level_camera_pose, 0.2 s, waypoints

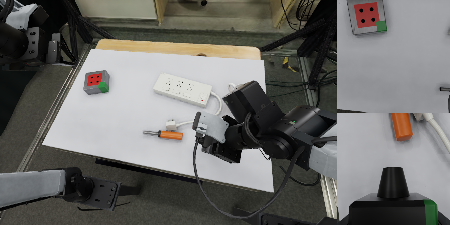R 78 464 125, -46 88 13, 33 3 94, 52. L -313 285 288, 9 94 33, 100 -9 -2, 98. Camera 551, -8 90 44, 100 9 0
R519616281454588513533503594052 L422571322509594533600491498098

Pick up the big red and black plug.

R508613289452585519537500593011 L421575323510596528599487507098
